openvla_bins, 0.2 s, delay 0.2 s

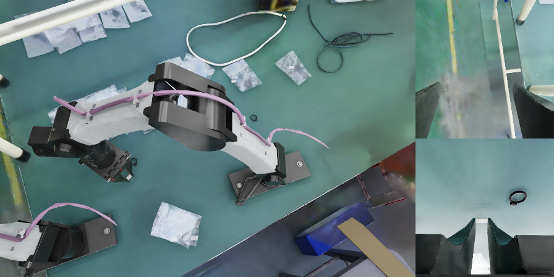R -213 96 694, 2 38 92, 57 -76 31, 14. L -672 -22 419, -30 -52 80, 94 -30 16, 87. Camera 709, 1 -38 -92

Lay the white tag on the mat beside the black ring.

128 130 132 127 129 128 23 128 128 128 128 128 128 255
